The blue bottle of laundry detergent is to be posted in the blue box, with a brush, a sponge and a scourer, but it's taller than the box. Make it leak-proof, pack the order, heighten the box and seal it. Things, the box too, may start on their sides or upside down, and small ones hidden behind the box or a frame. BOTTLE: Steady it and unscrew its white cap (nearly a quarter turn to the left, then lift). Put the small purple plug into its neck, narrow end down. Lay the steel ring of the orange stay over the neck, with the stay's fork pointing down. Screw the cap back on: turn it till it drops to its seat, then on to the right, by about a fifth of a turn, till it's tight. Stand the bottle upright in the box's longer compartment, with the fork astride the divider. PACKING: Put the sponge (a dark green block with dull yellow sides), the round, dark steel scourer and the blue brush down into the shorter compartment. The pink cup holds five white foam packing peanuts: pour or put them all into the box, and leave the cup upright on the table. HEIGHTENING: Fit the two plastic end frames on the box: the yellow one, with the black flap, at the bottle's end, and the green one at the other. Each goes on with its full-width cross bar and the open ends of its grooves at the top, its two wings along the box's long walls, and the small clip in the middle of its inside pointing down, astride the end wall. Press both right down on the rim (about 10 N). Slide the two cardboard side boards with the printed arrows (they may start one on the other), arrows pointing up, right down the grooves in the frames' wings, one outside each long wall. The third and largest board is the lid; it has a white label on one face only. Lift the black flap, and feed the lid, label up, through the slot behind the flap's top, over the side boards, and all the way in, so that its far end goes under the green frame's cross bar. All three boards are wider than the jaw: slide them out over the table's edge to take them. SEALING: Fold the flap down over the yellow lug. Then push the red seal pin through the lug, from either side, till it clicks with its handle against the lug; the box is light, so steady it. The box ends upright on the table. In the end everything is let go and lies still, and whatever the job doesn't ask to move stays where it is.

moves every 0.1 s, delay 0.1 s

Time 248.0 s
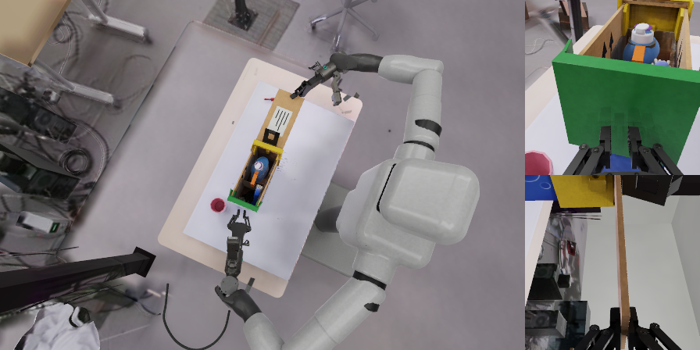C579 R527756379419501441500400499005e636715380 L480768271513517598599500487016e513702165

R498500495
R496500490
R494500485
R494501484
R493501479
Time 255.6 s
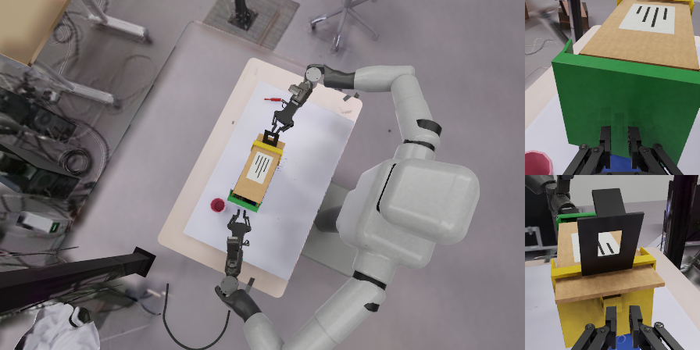C579 R510757344442505419419500558012e619724380 L480768271513517598599500487016e513702165

R499500495
R499500494
R498500494
R499500495
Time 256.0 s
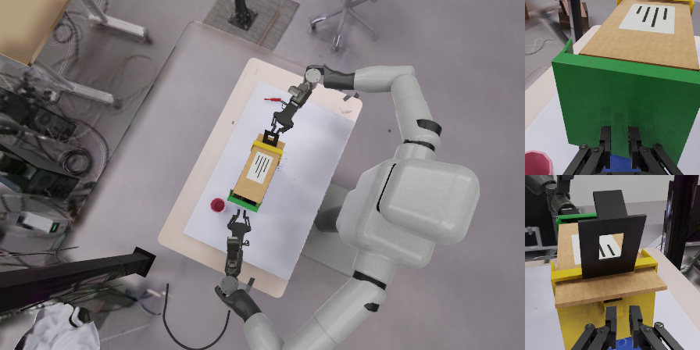C579 R509757342442505419419500558012e619724380 L480768271513517598599500487016e513702165

R499500495
R499501495
R499501495e499496502
R499500495e499495502
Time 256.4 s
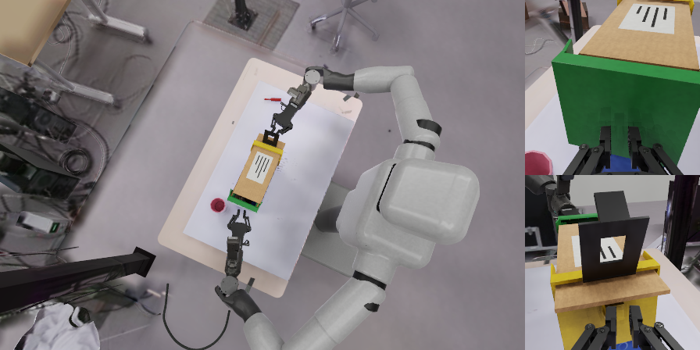C579 R509757341442504419419500558012e619724380 L480768271513517598599500487016e513702165

R499499497
R499499497
R499500496
R499500495
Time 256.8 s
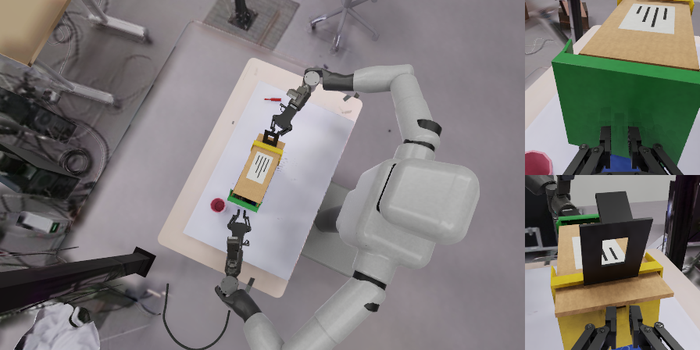C579 R508757340442505419419500558012e618724381 L480768271513517598599500487016e513702165

R499500494
R499500495
R499500495
R499500495
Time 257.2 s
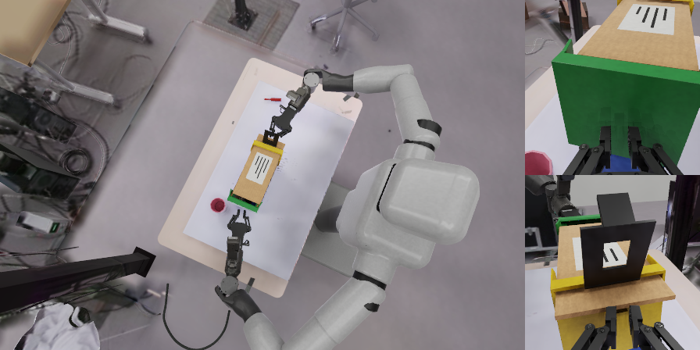C579 R508757339442505419419500558012e618724381 L480768271513517598599500487016e513702165

R499500494
R499500493
R499500493
R499500493
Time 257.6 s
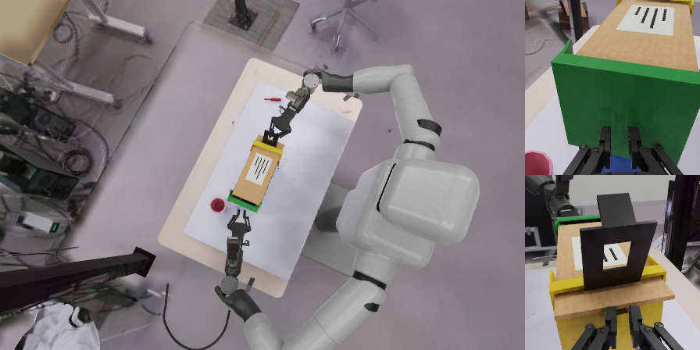C579 R507757337442505419419500558012e618724381 L480768271513517598599500487016e513702165

R499500493
R499500492
R500500492
R500500493
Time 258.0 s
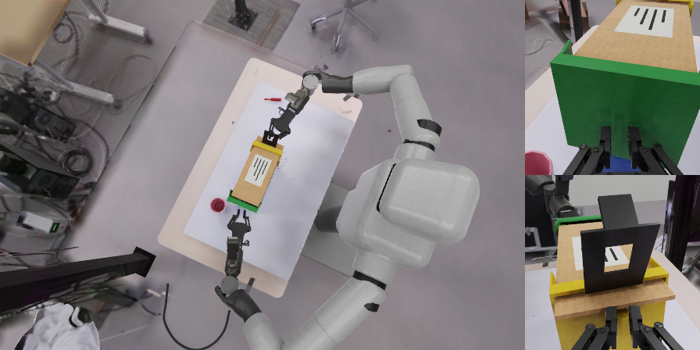C579 R507757336442505419419500559011e618724380 L480768271513517598599500487016e513702165

R500500492
R499500493
R499500492
R499501494
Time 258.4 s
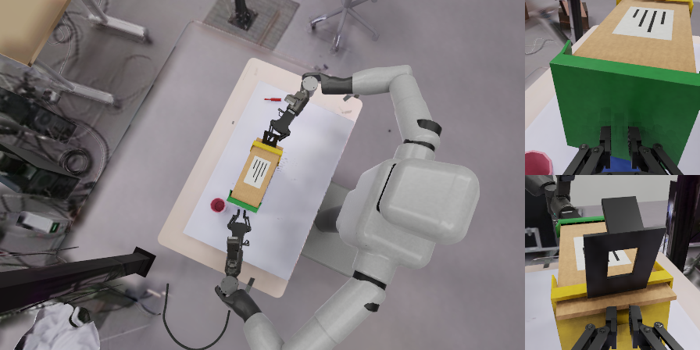C579 R506757334442505419419500558011e618724380 L480768271513517598599500487016e513702165

R499500495
R499500494
R500500494
R500500494
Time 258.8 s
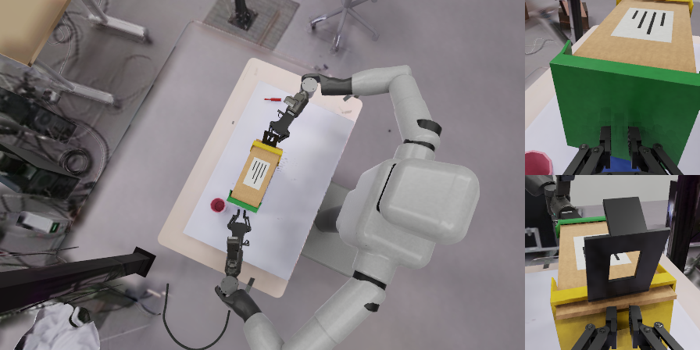C579 R506757333442505419419500558011e617725380 L480768271513517598599500487016e513702165

R499500495
R499500495
R499500495
R500500495
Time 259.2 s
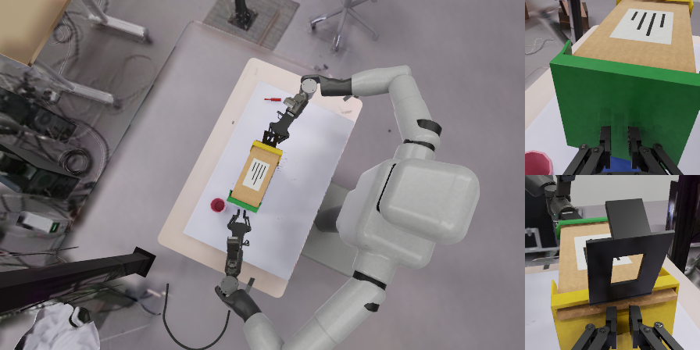C579 R505757332442505419419500558011e617725380 L480768271513517598599500487016e513702165

R500500496
R501500497
R501500497
R501500498
R500500498
R500500498
R501500498
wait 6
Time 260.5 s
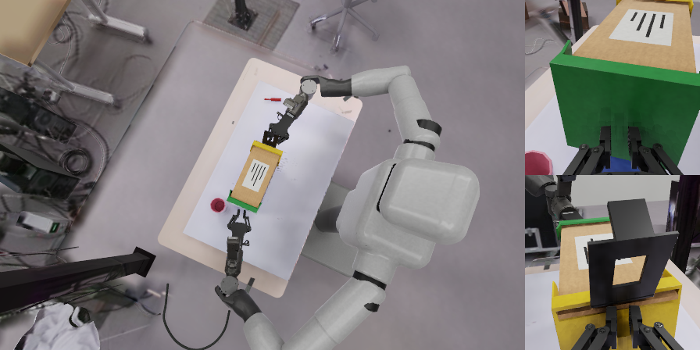C579 R505757331442505419418500558011e617725380 L480768271513517598599500487016e513702165

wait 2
R503500507
R506500514
R510499529
R514500539
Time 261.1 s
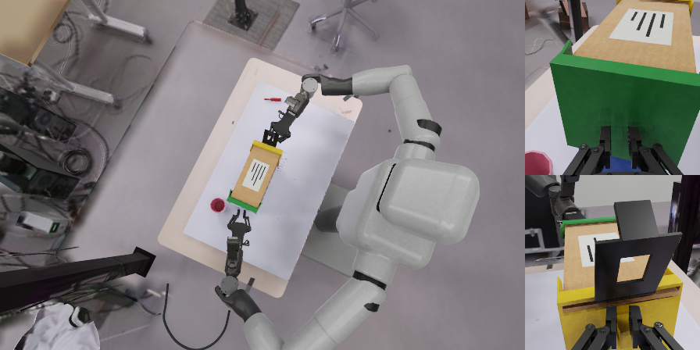C579 R508756335443504418418500557011e618724381 L480768271513517598599500487016e513702165

R513498536503500498500
R510495527505499498500
R505485513509496499500
R503481504512494498500
